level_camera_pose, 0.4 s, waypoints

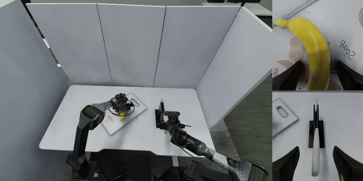R 193 714 358, 3 72 69, 100 -1 -4, 62. L -103 888 552, -6 97 23, 98 1 18, 65. Camera 912, 0 76 65, 100 0 0
R548678340503572569600499496062 L474722388494597523598501518065

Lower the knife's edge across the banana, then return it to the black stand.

R548685342503575566600499497048 L469709385494596528599501516065
